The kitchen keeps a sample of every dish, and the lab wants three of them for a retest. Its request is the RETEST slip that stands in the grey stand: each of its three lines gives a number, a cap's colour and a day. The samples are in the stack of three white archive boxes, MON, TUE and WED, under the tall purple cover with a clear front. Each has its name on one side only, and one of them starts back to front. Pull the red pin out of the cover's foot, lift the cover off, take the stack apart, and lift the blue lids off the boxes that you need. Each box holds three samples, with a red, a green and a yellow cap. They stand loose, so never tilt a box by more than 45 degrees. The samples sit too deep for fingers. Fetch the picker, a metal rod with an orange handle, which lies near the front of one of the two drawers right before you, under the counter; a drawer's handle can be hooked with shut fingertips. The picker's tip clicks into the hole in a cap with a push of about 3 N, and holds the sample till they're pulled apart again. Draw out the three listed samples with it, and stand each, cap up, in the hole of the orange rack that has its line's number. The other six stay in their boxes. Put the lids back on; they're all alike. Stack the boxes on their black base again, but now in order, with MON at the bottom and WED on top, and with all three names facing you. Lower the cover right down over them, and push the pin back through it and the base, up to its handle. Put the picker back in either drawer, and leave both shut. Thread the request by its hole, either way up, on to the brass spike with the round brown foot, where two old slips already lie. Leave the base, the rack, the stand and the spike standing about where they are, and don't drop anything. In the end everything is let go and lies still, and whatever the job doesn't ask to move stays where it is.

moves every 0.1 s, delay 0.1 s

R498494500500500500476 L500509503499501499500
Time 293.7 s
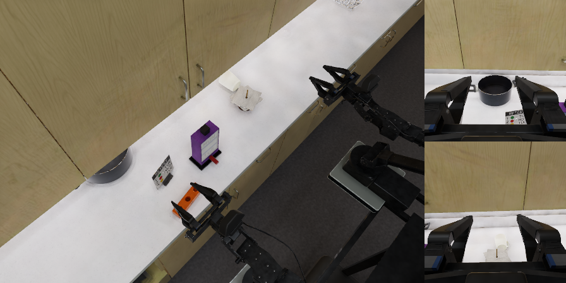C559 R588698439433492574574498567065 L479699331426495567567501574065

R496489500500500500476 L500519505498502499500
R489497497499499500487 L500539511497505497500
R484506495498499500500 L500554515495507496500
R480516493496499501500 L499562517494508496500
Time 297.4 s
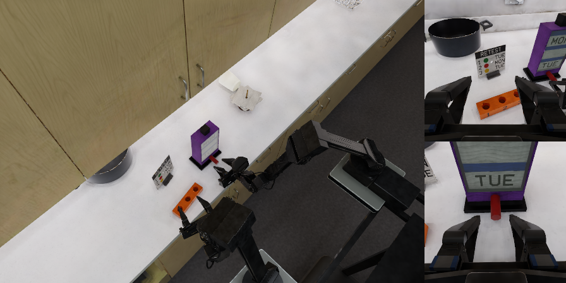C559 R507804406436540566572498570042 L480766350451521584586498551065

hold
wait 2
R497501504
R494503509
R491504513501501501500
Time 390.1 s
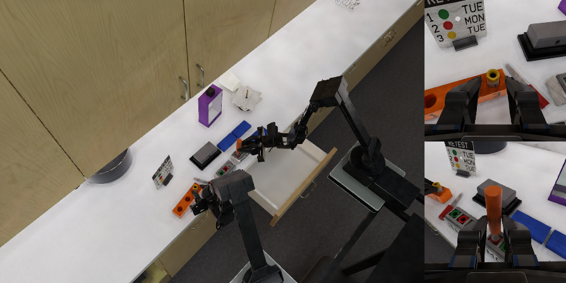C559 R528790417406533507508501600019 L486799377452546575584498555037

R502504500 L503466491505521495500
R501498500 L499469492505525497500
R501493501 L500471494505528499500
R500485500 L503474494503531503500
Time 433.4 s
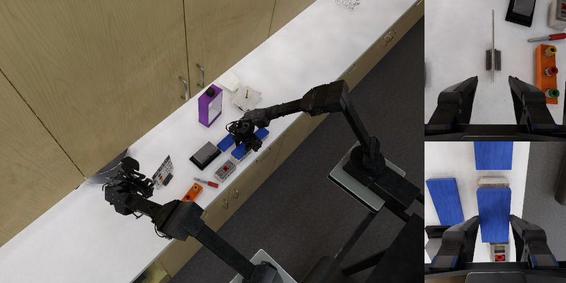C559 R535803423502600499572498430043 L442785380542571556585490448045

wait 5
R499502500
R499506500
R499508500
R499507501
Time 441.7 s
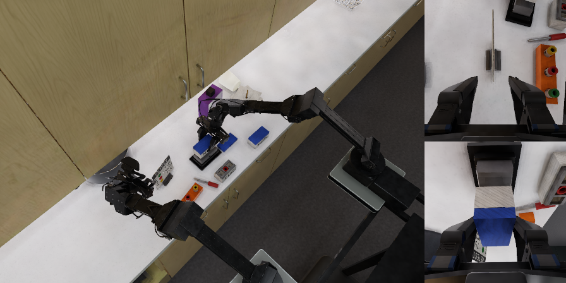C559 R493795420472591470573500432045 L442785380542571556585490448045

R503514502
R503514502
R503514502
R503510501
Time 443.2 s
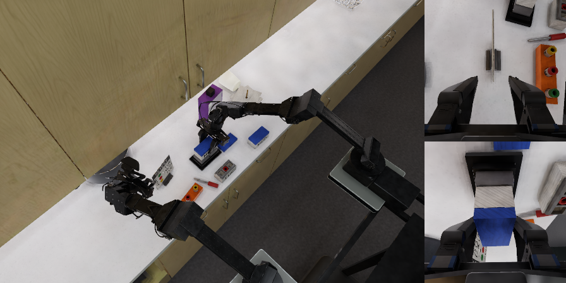C559 R494799421473591470573499432045 L442785380542571556585490448045

R500502500500500499520
R500501500499500500520
R501501499499500499514
hold
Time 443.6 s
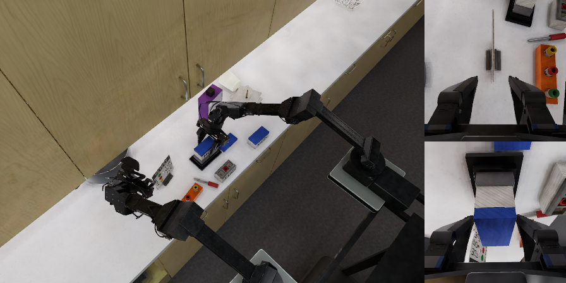C559 R494799421473591469573499432063 L442785380542571556585490448045

R501492501
R502485503
R508466510502500499500
R513447519503501499500
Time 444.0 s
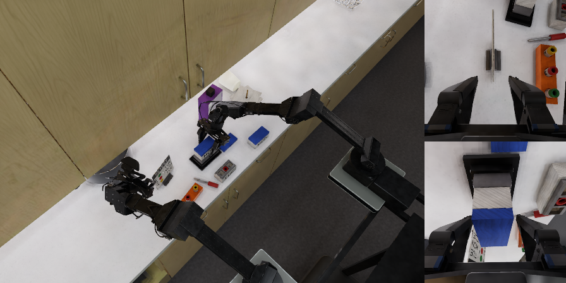C559 R496798421475592469573497432063 L442785380542571556585490448045

R527458535509501494500
R541481546514501489500
R548514539517501484500
R548532529519501483500
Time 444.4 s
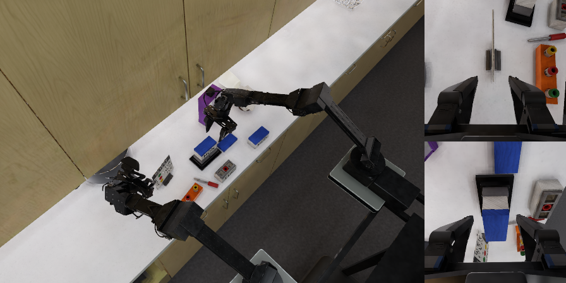C559 R508792435487597482572497431063 L442785380542571556585490448045

R537539513516499486500
R525537504512498490500
R513531497507498494500
R508530494503498496500
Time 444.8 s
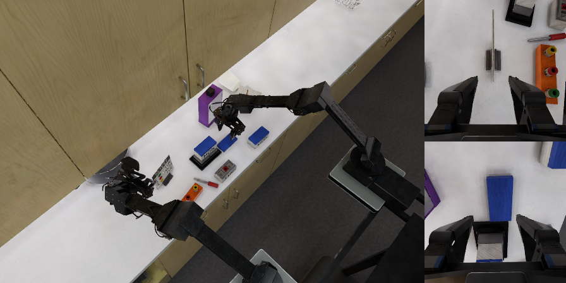C559 R518804440499600498572499430063 L442785380542571556585490448045

R504519494
R504511494
R503506493
R503505493
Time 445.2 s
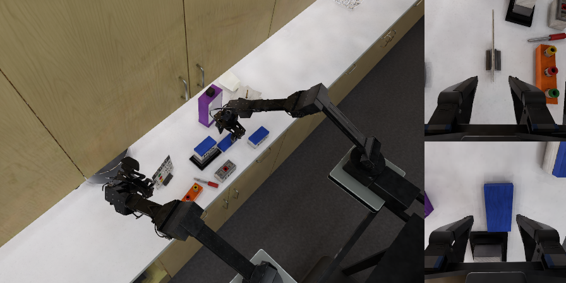C559 R518807440500600499572499431063 L442785380542571556585490448045

R503505494
R503505493
R502503494
R502502497
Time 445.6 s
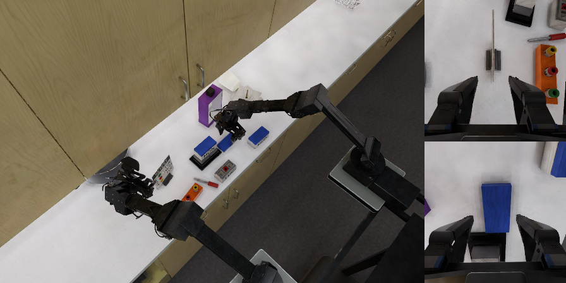C559 R519808439501600499572499431063 L442785380542571556585490448045

R501501499
hold
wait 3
R500505499
R499511499
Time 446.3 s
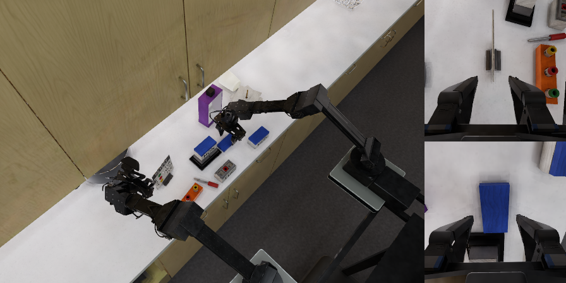C559 R519809439501600499573498431063 L442785380542571556585490448045

R500516498
R499516499
R498509500
R496503501
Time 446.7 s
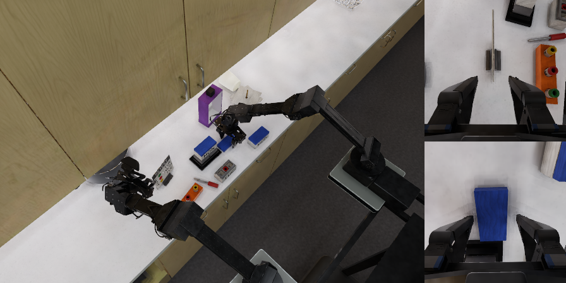C559 R520815438503600498573497431063 L442785380542571556585490448045

R496499501
R495497501
R497498502
R497498502
R497498501
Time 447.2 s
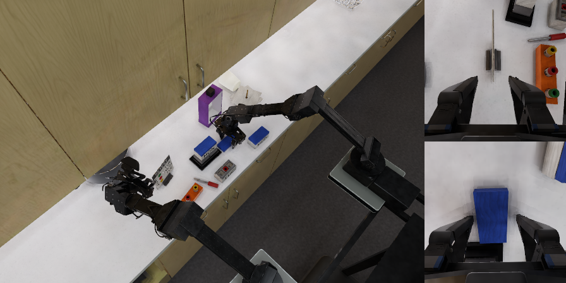C559 R520815438502600499573497431063 L442785380542571556585490448045

R498498501
R499499501
hold
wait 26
R499499500500499500471
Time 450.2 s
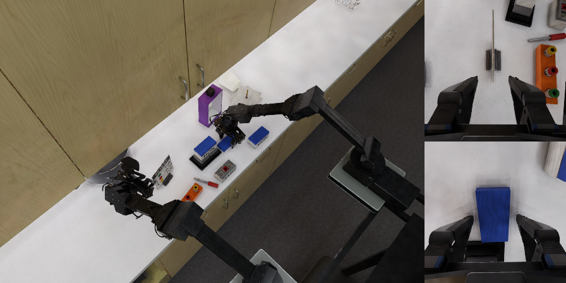C559 R519815438502600499573498431063 L442785380542571556585490448045

R500500500500499500471
R500500500500500500482
R499500499500500500492
R499499500500500500492
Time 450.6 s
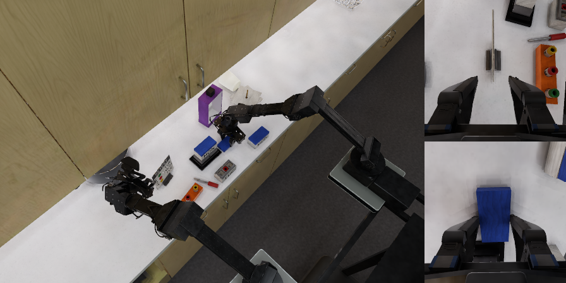C559 R519814438501600499573498431043 L442785380542571556585490448045

R499500499500500500492
R500491500
R500482501
R509465491
R517451481
R524454462
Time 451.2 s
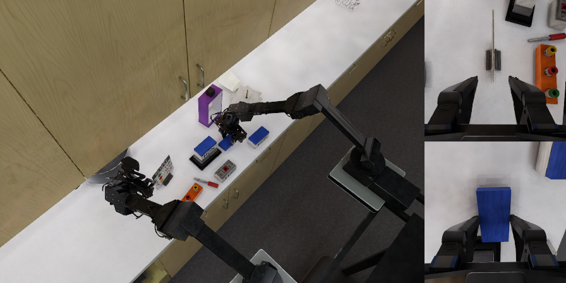C559 R522806436502600498573497431043 L442785380542571556585490448045

R529463447
R510477434
R490486430
R475494433
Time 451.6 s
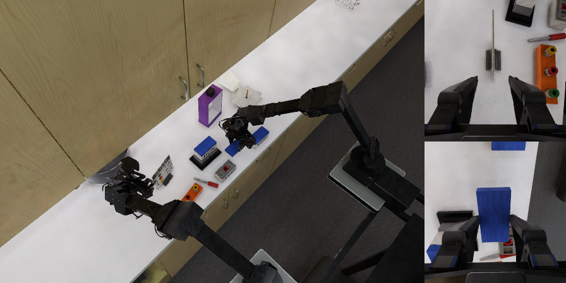C559 R525796416501600499572498431043 L442785380542571556585490448045

R468496438
R474504457
R485512474
R495512490
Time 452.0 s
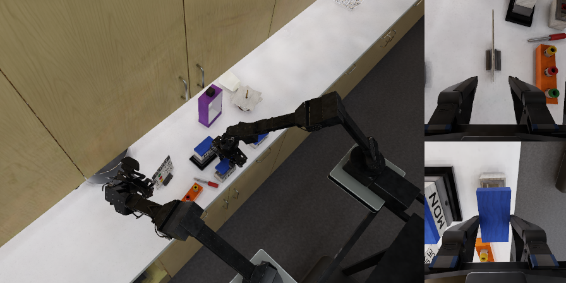C559 R515795399500600499573499432043 L442785380542571556585490448045

R500508499
R502506501
R502505500
R502505500
R502505501
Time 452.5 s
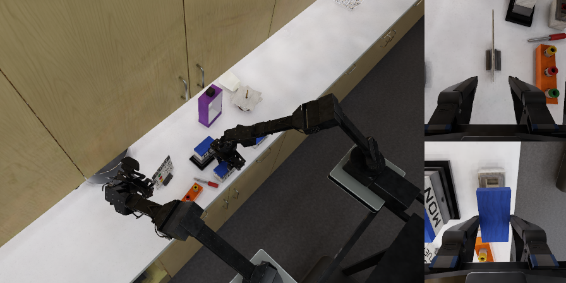C559 R515796398501600499573499432043 L442785380542571556585490448046

R501504500
R501502501
hold
hold
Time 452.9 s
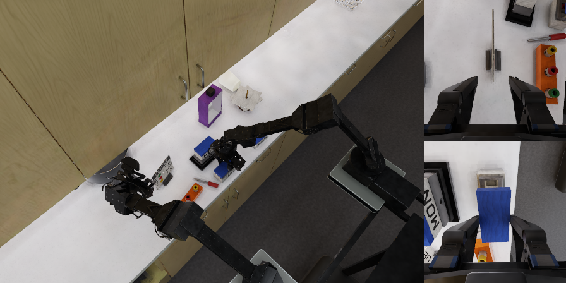C559 R515797398502600499573498432043 L442785380542571556585490448046

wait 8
R500507502
R501513505
R503517508500499499490
R504519510
R503513508
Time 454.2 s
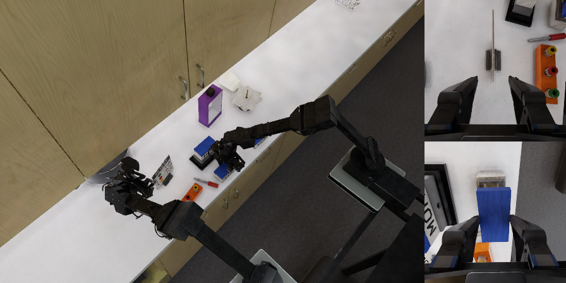C559 R516802400502600499573498432043 L442785380542571556585490448046

R501506506
R500502503
R501501503
R500501502
R500501503
R501501502
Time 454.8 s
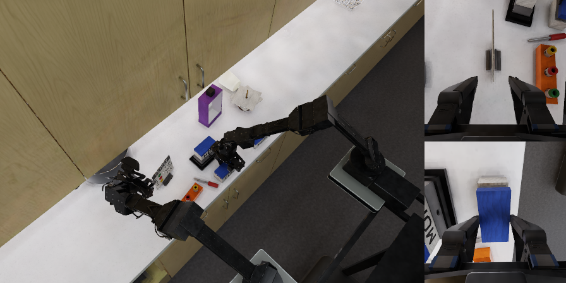C559 R516803401503600499573498432043 L442785380542571556585490448046

hold
hold
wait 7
R501504500
R500507500
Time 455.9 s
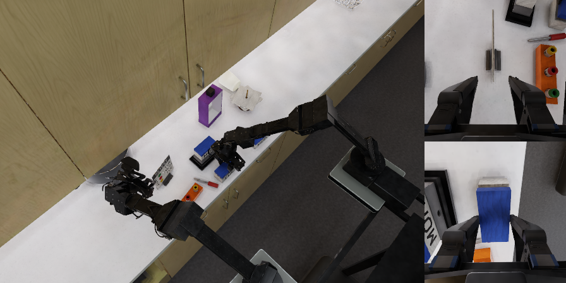C559 R516803401502600499573498432043 L442785380542571556585490448046

R501509500
R501509500
R501506500
R501503500
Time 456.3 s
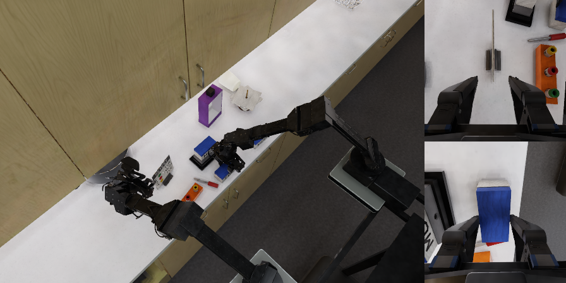C559 R516806401502600499573498432043 L442785380542571556585490448046

R500501500500500499522
R500500500500500499522
R501500500500500499515
hold
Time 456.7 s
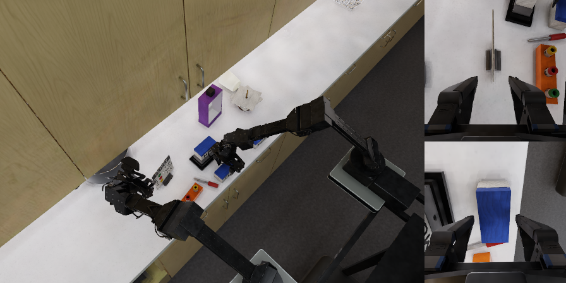C559 R516806401503600499573497432063 L442785380542571556585490448046

R499502500496500503500
R499504500492500507500
R500507500488500511500
R500506501487501513500
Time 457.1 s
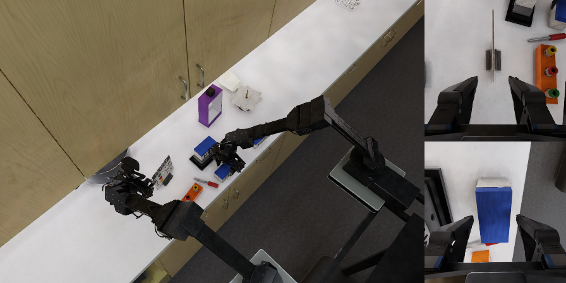C559 R516809400497600491575496434063 L442785380542571556585490448046

R498504500486502514500
R497501500486502515500
R497500499486503514500
R497499500488504512500
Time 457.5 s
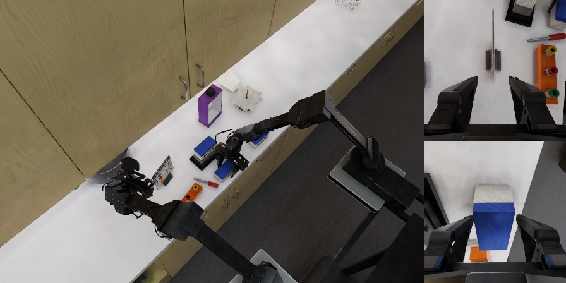C559 R516813400481595474576498436063 L442785380542571556585490448046

R498498500492503507500
R500498499496503503500
R501498497
R502500497
